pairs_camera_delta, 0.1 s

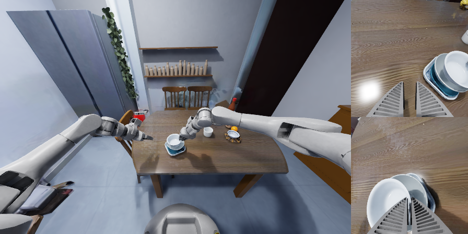R 42 174 763, -32 52 79, 93 32 17, 5. L -192 165 746, 39 36 85, 91 0 -42, 24. Base. Camera 689, -2 -83 -56

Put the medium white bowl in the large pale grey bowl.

R: position x=+1 y=+0 z=+6 rotation rx=+0.3 ry=+0.2 rz=+0.3 grip=-5 | L: position x=+0 y=+0 z=+0 rotation rx=+0.1 ry=+0.0 rz=+0.0 grip=+1 | base forward=+0 left=+0 turn_left=+0.0
